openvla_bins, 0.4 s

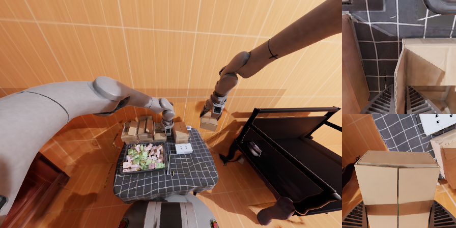R 269 26 700, 8 54 84, -96 -19 21, 106. L -43 154 864, -8 52 85, -99 5 -13, 17. Base. Camera 649, 4 -83 -55

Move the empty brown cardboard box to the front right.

128 128 128 128 128 128 140 129 131 129 128 128 129 5 128 128 128
